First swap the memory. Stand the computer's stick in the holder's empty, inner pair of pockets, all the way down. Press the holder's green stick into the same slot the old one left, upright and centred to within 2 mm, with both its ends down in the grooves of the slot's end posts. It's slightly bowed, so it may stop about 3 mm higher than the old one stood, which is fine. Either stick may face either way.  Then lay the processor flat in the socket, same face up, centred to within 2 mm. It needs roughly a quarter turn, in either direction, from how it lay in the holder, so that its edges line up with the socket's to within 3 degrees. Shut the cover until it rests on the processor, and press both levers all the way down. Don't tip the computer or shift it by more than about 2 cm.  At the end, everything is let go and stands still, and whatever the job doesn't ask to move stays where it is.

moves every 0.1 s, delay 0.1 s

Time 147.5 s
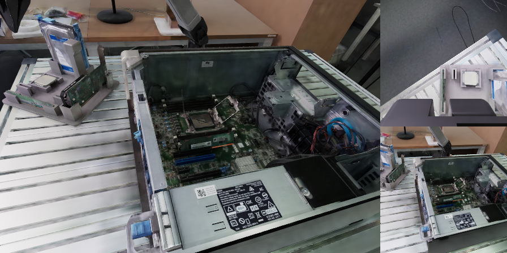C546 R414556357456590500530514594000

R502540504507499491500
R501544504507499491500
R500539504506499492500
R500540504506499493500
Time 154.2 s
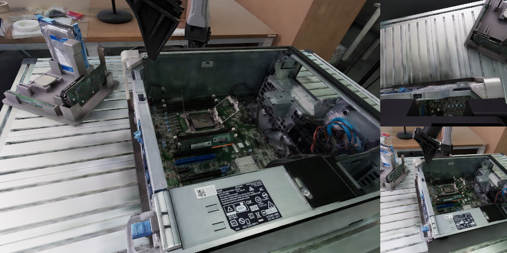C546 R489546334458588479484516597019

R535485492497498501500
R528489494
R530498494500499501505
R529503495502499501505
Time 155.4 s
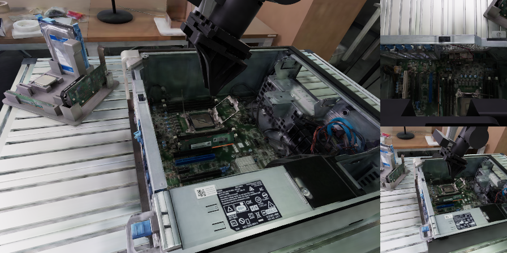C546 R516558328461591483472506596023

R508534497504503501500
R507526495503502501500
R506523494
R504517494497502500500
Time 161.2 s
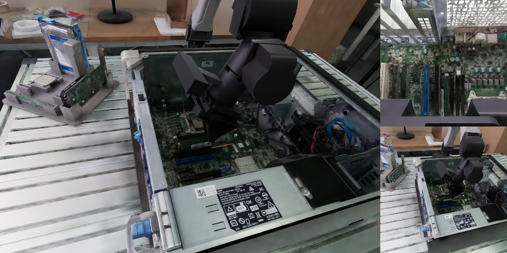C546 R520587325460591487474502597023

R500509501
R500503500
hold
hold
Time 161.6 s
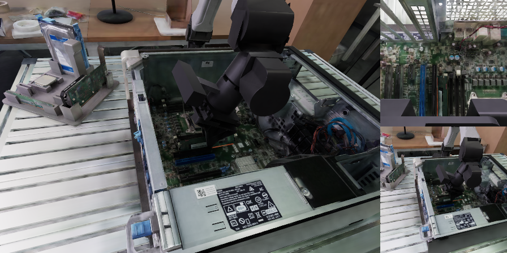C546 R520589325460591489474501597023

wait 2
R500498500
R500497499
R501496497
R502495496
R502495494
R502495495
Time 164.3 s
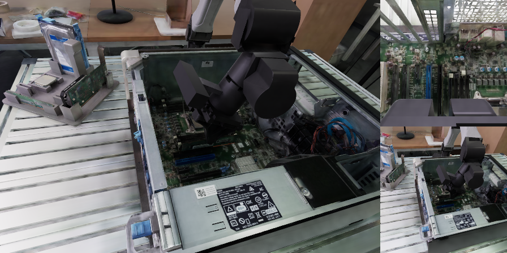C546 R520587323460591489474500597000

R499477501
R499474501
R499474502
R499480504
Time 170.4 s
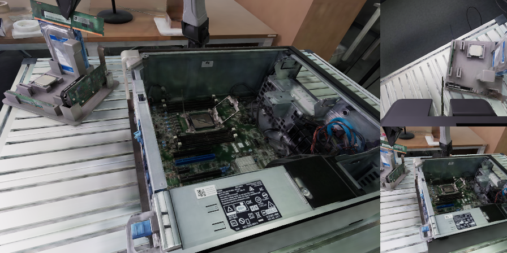C546 R445540351448585489517523596000

R460505505501502500500
R469506505
R468509508502502499500
R467511508503502498500
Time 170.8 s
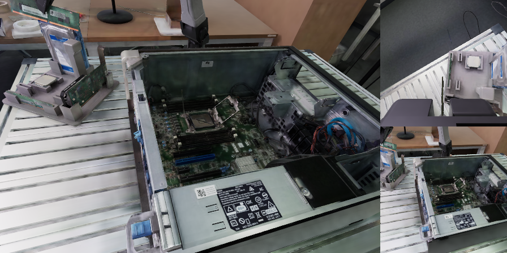C546 R434539354446584491521524595000

R461511508502503498500
R472513507503501497500
R474521511505501495500
R475527510506501493500
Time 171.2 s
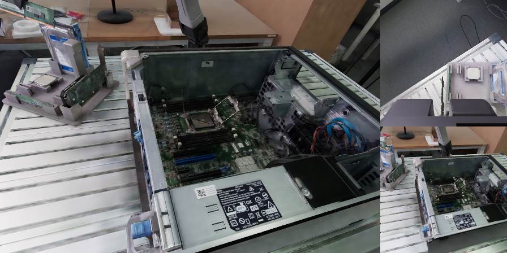C546 R422540357445584494527524593000

R469532509506502493500
R476544506508501490500
R484553507510500488500
R493556504511498487500
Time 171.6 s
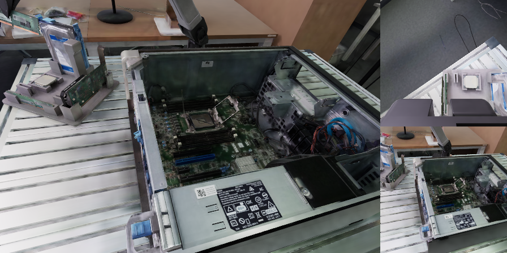C546 R414547359449586499531520593000

R499542502508497490500
R500540500506497491500
R500541500506498491500
R500547499506498491500
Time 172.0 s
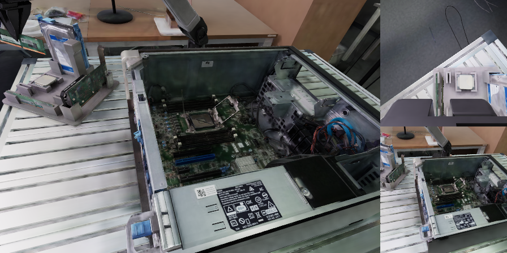C546 R412558360457590505532511594000

R500554499506498491500
R501550499505498492500
R500541498503498494500
R497533496502498497500
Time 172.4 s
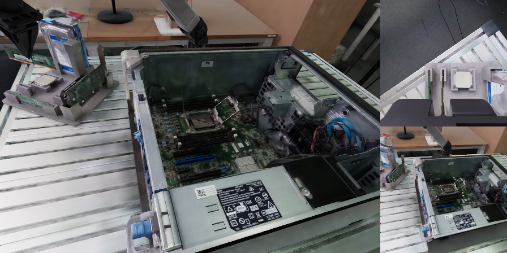C546 R414570360464593510533503594000

R497527496501498497500
R498527497502498497500
R498526498502498497500
R499528499502498497500
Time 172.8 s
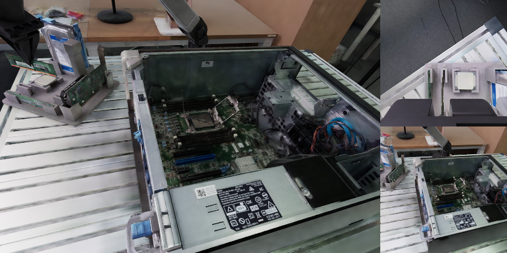C546 R413573359464593509533503594000

R500529499502498496500
R500528499503498496500
R500526499502498497500
R500523499502498497500
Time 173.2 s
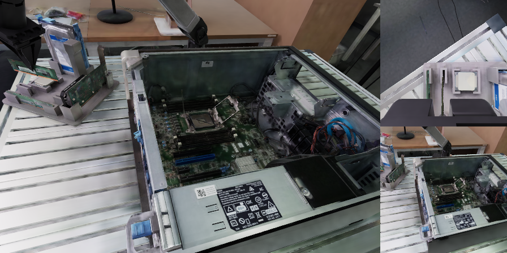C546 R413576359465593510533502595000

R500520499502498497500
R500516499501498498500
R500515499501498498500
R500515499501498498500
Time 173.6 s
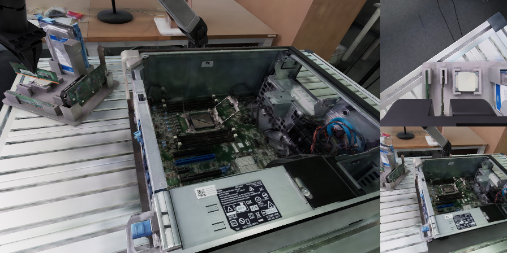C546 R413578359465593510533502595000

R500514500502498497500
R501514500502498497500
R501512500501499498500
R500505500
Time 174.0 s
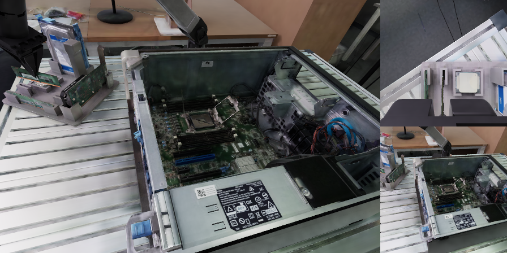C546 R413582359467594511531499595000

hold
R499496500
R499496500
R500496500
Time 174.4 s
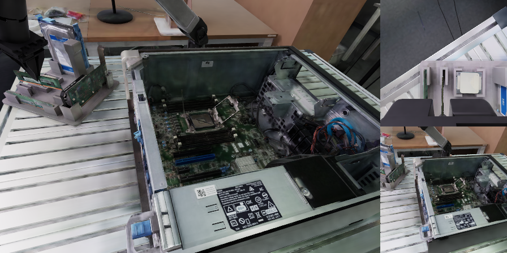C546 R413583359467594511531500595000

R500496501
R500496501
R500496501
R500495500
R500495500
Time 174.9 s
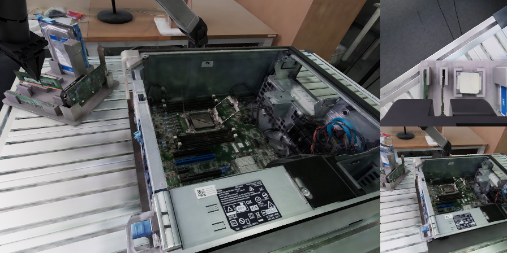C546 R413583359467594511531499595000

R499495500
R499495500
R499495500
R500496500
R500498500
hold
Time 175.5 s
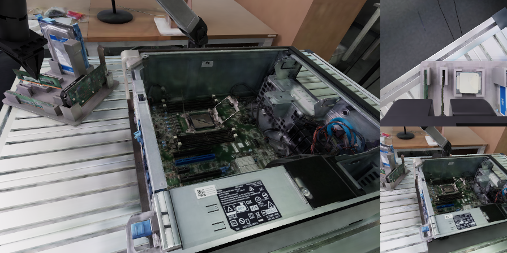C546 R413582359467594511531500595000

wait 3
R500504500
R500507501
R499509501
R498509501501500500500
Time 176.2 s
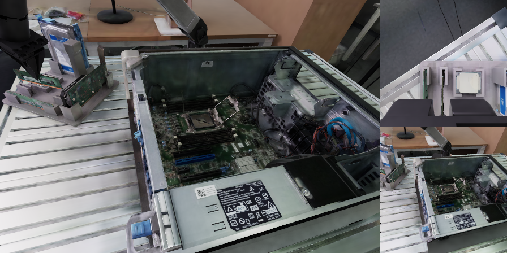C546 R413583360467594511531500595000

R497508500
R496506499
R497506500
R497504500
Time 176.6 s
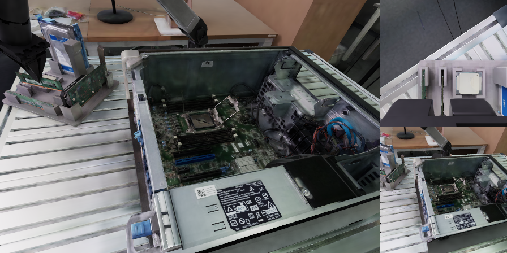C546 R413584360467594511531500595000

R498504500
R498504501
R499504501
R499504501
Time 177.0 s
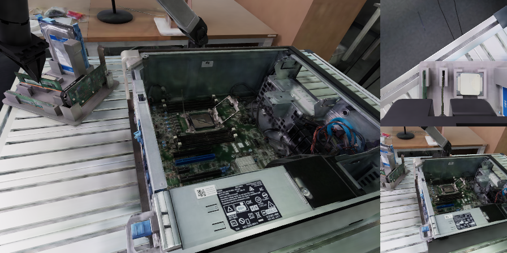C546 R413584360467594511531500595000

R499503501
R499503501
R499503501
R499503501
R500503501
R500502500
R500503500
R500503500
R501503500
R501503500
R501502500
R501502500
R501502500
R501502500
R501502500
R501502500
R501502500
hold
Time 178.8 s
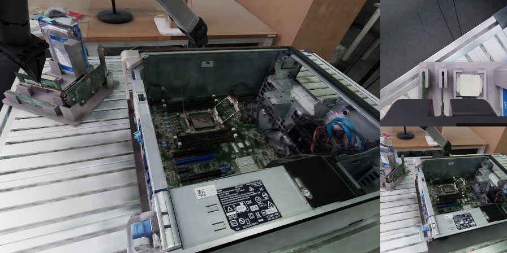C546 R413585360466594511531500595000

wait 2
R500503500
R500505500501500501500
R500507500
R499506500
R498503500
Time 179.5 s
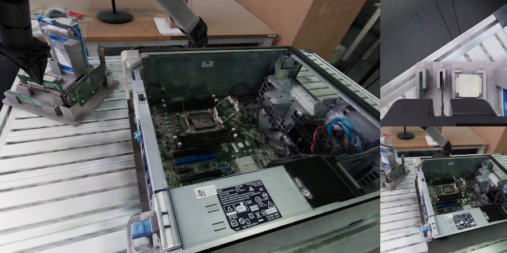C546 R413587361467594513531498595000

R497502499
R498503499
R499503499
R499502499
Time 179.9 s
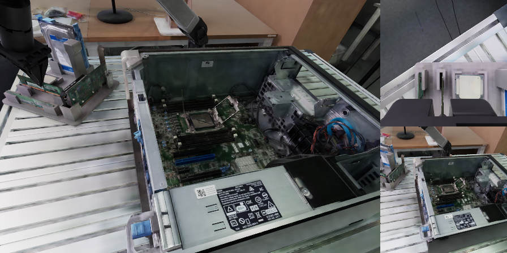C546 R413588361466593513531498595000

R499502499
R499502499
R499502499
R499502499
R499502499
R499502499
R499502499
R499501497
R499499495
R499500495
R498501495
R498503495
R498504495
R498505496
R499506498
R499506498
R499506498
R500505498
R500505498
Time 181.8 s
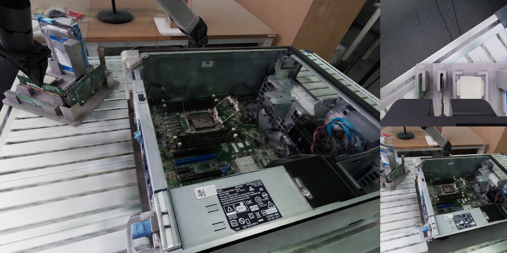C546 R412588360466593513531499595000

R500505498
R500504498
hold
R500498498
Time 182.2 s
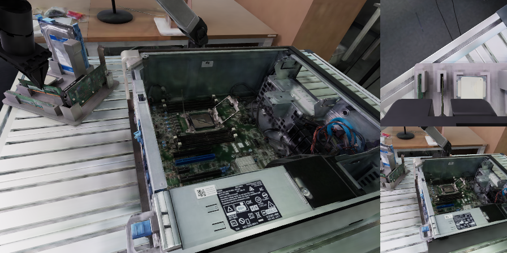C546 R412590360466593513531499595000

R500498499
R500498499
R500498499
R500498499
R500498499
R500498499
R500498499
R500498499
R500498499
R500498499
R500498499
R500498499
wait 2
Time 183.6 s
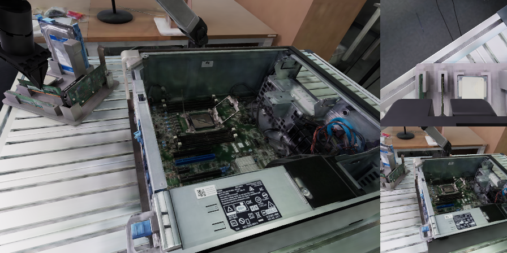C546 R412590360465593512532499595000

hold
hold
hold
hold
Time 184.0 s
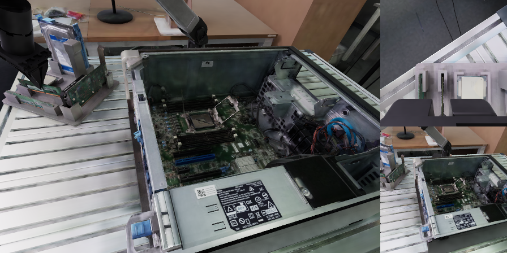C546 R412590360466593512532499595000

hold
R498500500
R497500501
R495500501
R494500503
R495500502
R496500502
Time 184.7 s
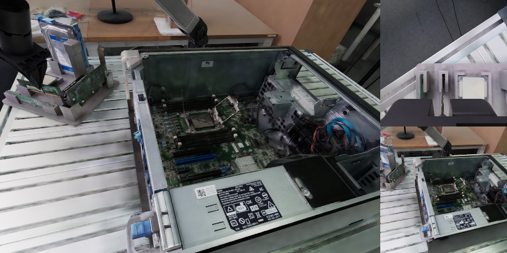C546 R412590360466593513532499595000

R497500500
R497500501
R497500500
R496500501
R497500500
R497500500
R497500500
R497500500
R497500500
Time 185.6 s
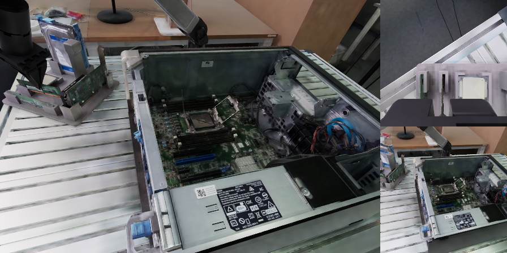C546 R411590360466593512531499595000

hold
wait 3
R500501502
R501501504
R501502503
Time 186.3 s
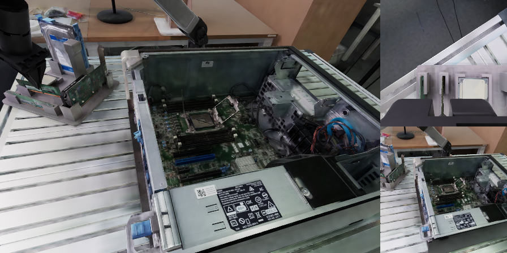C546 R411590360466593512531499595000

R501502501
R500500499
R500501498
R500502500
R500502501
R501504503
R501505504
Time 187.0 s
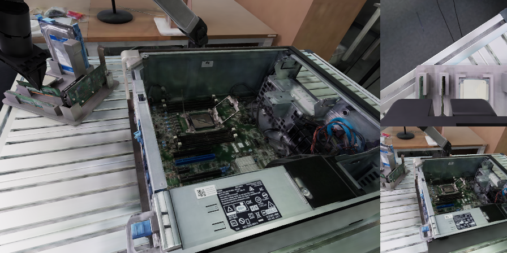C546 R411591360466593512531499595000

R501507502
R501505501
R501505501
R502507501
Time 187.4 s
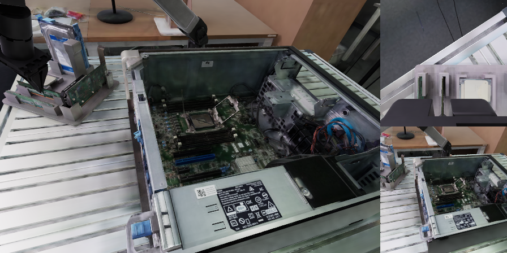C546 R411593360466593512531499595000

R502509501
R502509500
R502508500
R502507501
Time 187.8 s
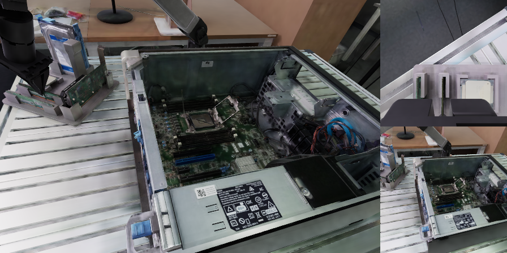C546 R411595360466593512531499595000

R502507501
R502507501
R500500500
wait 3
R500500500500500500520
R500500500500500500520
R500500500500500500518
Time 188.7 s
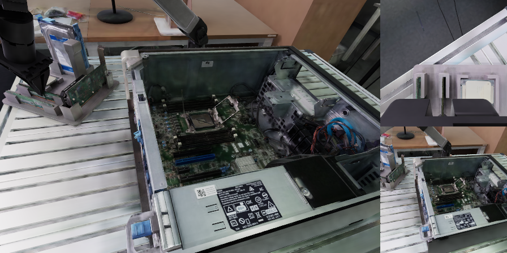C546 R411595360466593511531500595023

hold
hold
R502500501
hold
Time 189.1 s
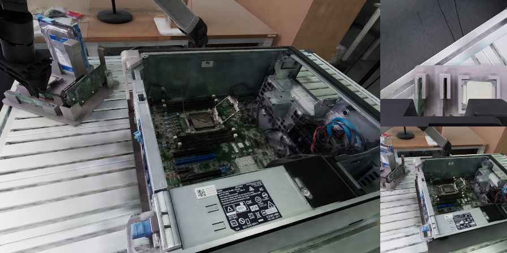C546 R411595360465593511531500595021

R502500501
R502492501
R502483501
R502474501
R504469502
R506472504
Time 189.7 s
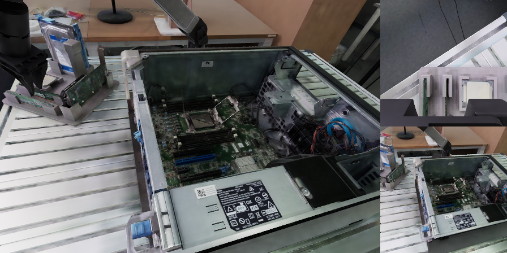C546 R409588358464593510531502595021

R509477506502500497500
R509487507503500497500
R509495507503500496500
R506501499503500499500
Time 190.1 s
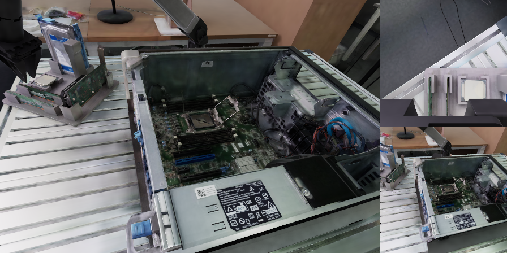C546 R409582359464593510531502595021

R502503493503500501500
R499505489503501503500
R500505490503501502500
R502504491503501502500
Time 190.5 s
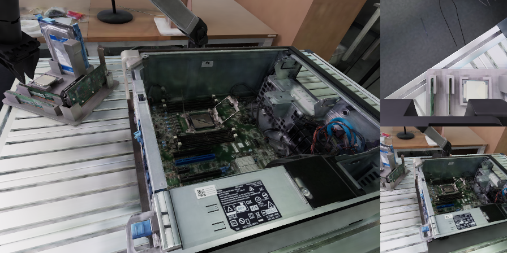C546 R409583356462592511531501595021

R502502494503501502500
R500502496503502502500
R500502495503502502500
R500503494502502502500
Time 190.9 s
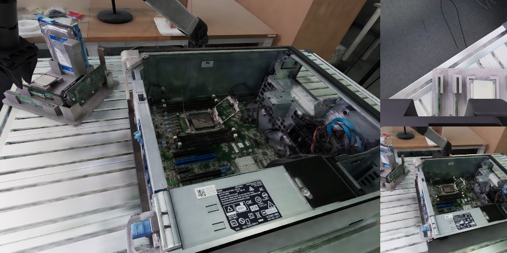C546 R408584353460591512531501595021

R502503496503501502500
R503502499
R503501501
R502500502
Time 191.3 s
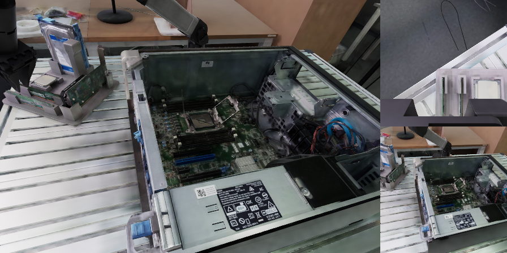C546 R408585352459590513531501595021

R502500502
R502500502
R502500501
R503500501
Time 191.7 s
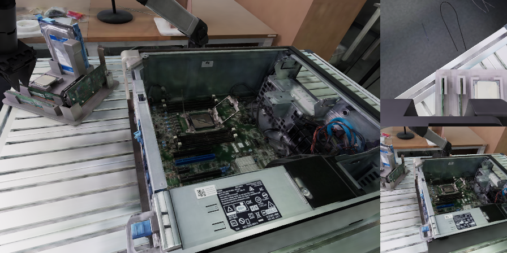C546 R407585352458590514531500595021

R502500501
hold
hold
hold
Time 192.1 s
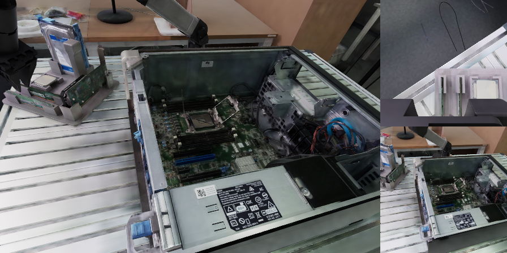C546 R408585352458590515531499595021

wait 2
R501507498
R502514497
R502519497
R501516495
